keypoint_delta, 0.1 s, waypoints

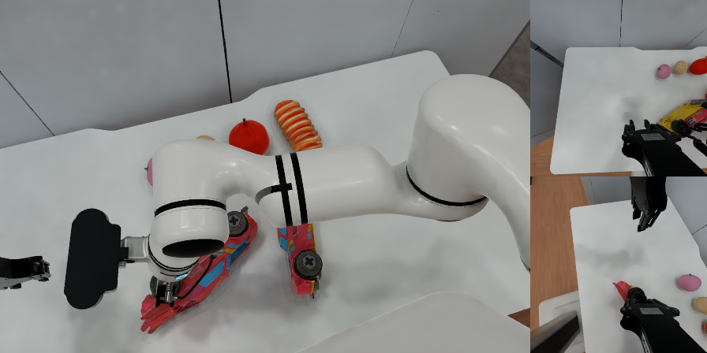R -150 617 138, -27 96 3, -3 -3 100, 20. L -322 560 129, -5 99 16, 96 0 28, 31. Camera 748, 0 89 45, 100 0 0

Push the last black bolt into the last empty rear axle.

R501511500497498520498499480 L500500499505500502496500501
